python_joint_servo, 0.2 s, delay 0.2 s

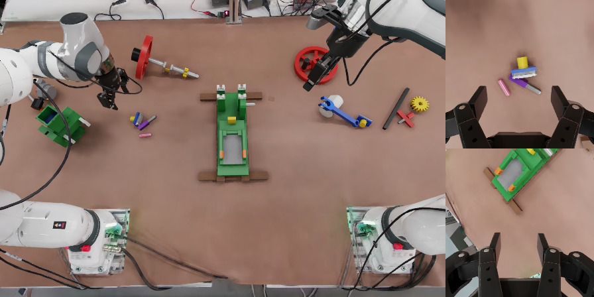R joints 21 -14 7 -117 26 99 -23, 359 -202 402, -26 33 -91, 67 -61 -41, 46. L joints -3 4 -7 -133 -2 128 -79, 464 435 152, -14 0 -99, 93 -34 -13, 78. Camera -47 30 1042, 33 2 -94, -1 -100 -3
right.servo_j([0.374, -0.237, 0.123, -2.050, 0.461, 1.728, -0.401])
right.gripper.move(0.046)
left.servo_j([-0.049, 0.065, -0.120, -2.328, -0.028, 2.243, -1.379])
left.gripper.move(0.078)

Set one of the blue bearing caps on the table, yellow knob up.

right.servo_j([0.428, -0.207, 0.168, -2.046, 0.535, 1.779, -0.434])
left.servo_j([-0.062, 0.128, -0.126, -2.386, -0.064, 2.374, -1.503])
